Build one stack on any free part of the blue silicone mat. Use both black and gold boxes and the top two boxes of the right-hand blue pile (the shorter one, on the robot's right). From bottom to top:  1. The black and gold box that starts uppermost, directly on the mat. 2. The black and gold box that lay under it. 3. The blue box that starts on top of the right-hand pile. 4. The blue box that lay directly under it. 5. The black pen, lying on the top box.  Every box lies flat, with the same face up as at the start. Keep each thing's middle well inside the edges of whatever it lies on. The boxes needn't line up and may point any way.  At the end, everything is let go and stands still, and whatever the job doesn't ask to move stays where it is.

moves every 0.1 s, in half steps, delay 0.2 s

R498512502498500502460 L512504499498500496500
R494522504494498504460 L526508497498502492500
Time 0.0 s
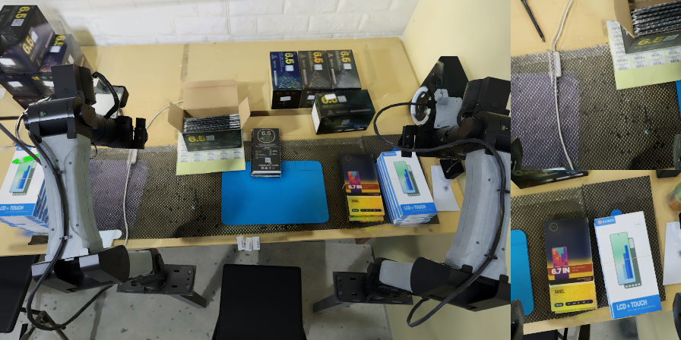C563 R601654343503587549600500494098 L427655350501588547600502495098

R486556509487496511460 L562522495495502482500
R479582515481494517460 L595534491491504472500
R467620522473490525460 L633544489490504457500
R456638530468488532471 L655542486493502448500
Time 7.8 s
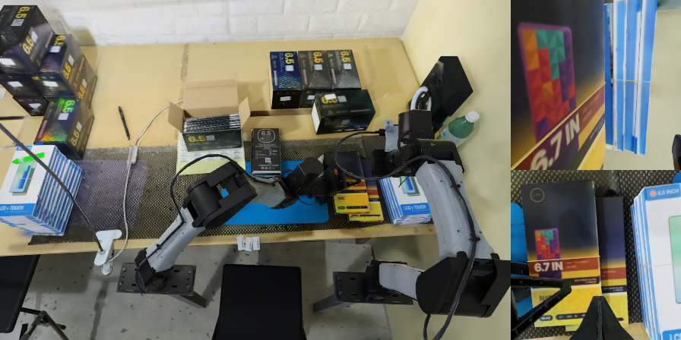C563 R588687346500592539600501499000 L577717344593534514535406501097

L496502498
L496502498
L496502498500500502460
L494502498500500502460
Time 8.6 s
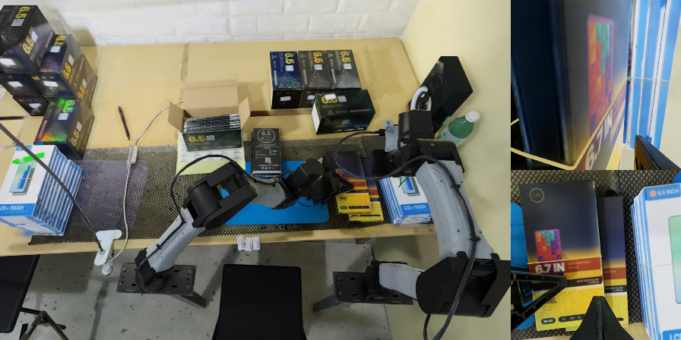C563 R588687346500592539600501499000 L576720343591539513539408503024

L488486503502500496482
L488494503502500498488
L490490503502500498488
L490490503504500498488
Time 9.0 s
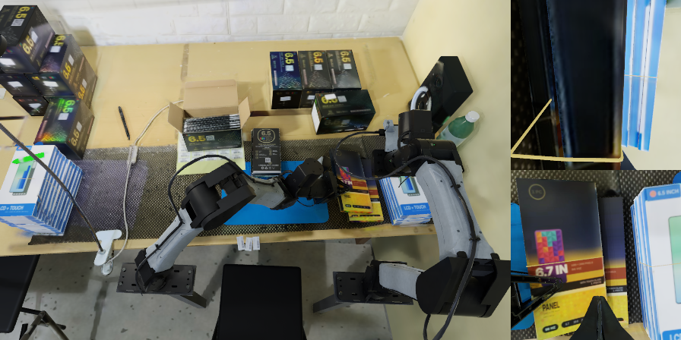C563 R588687346500592539600501499000 L576718342592537513537407502013

L488482505
L488472505
L482448507
L476424507
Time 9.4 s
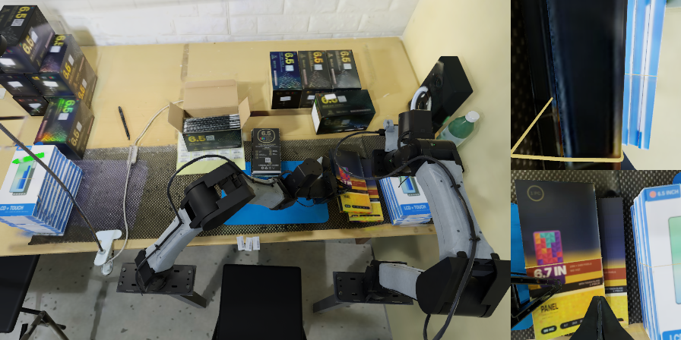C563 R588687346500592539600501499000 L575718342592538513538407503013

L458410504504500498490
L448398503506502496490
L424408504510500500490
L408424503512500503490
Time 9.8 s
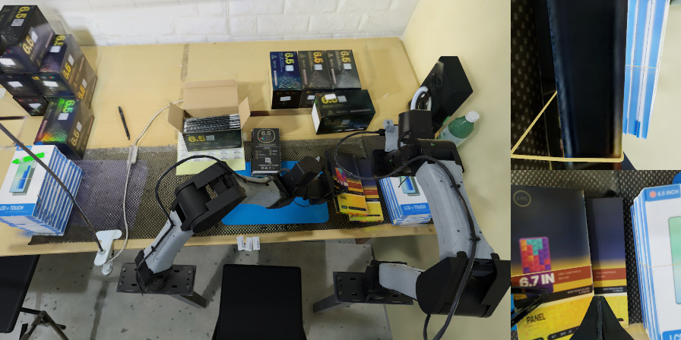C563 R588687346500592539600501499000 L567712340589545512544411507013

L402452499512502507490
L406472495512504509490
L430496499512506505490
L450512500512506501490
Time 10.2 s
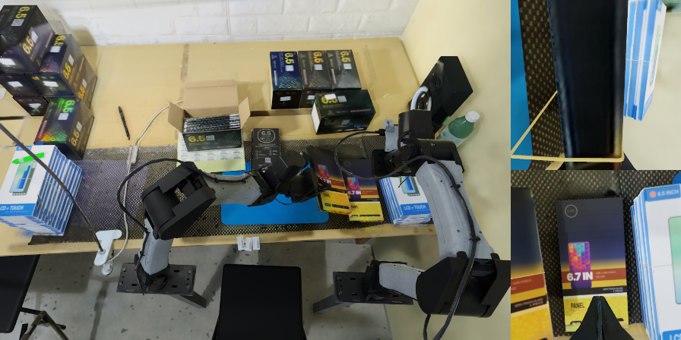C563 R588687346500592539600501499000 L553708338584552514551415508013

L478518503512508495490
L496518506513508489490
L511508515515508483490
L519510519517506481490
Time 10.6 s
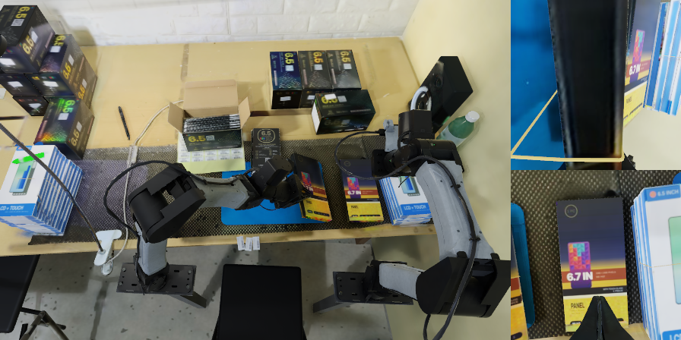C563 R588687346500592539600501499000 L544716336579559513559420510013

L517512519515506483490
L513514515511506485490
L509506512509506488490
L505500510506504490490
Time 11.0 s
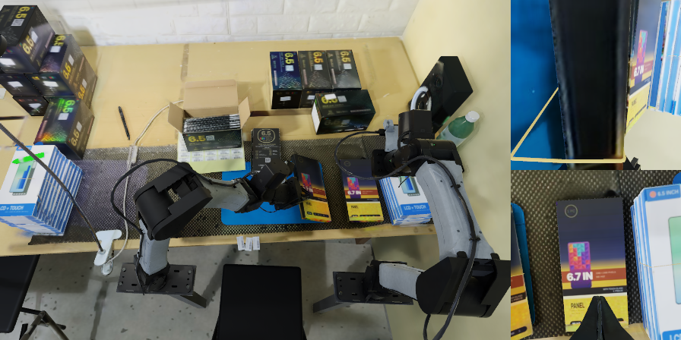C563 R588687346500592539600501499000 L545719337582555515555417505013

L503500510504504490490
L503500510504504490490
L503500510504504490490
L506500508504504492490
L506500508504504492490
L506500508504504492490
